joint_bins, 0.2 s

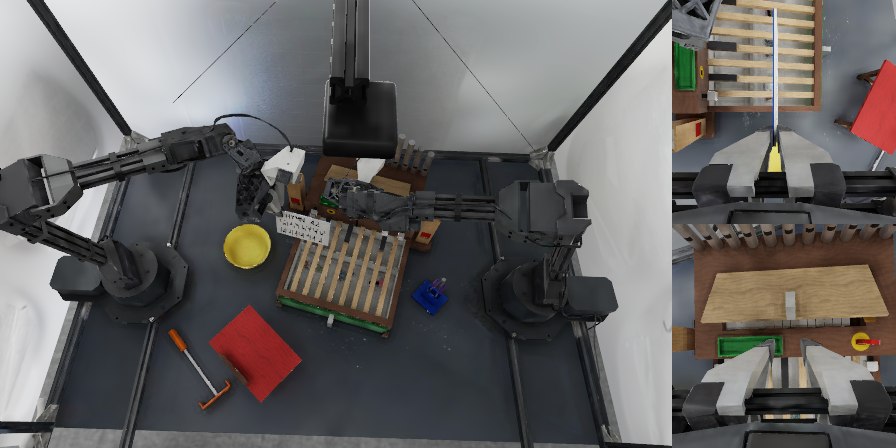R joints -10 19 -4 -36 78 105, 180 -52 183, 56 -11 -82, -25 -97 -4, 25. L joints 30 -10 19 -24 71 48, 105 128 237, -26 -39 -88, -96 24 17, 2. Camera -283 6 998, 43 0 -90, 4 -100 2

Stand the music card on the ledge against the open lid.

129 131 132 123 124 134 105 128 128 128 128 128 128 0
